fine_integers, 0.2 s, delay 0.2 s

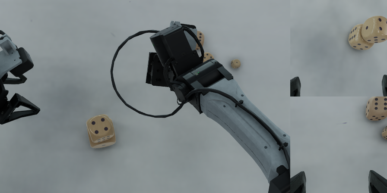R 383 -131 121, 49 3 -87, -7 -100 -7, 71. L 309 178 150, 2 -69 -72, -84 -40 36, 92. Camera 48 7 972, 29 -9 -95, -2 -100 9
38324,-13124,12097,-29877,1314,-7797,7057,30854,17814,14978,21402,-11573,4876,9162

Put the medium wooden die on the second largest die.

42410,-16523,9799,-30634,1444,-5487,6994,30861,17814,14967,21403,-11580,4877,9272
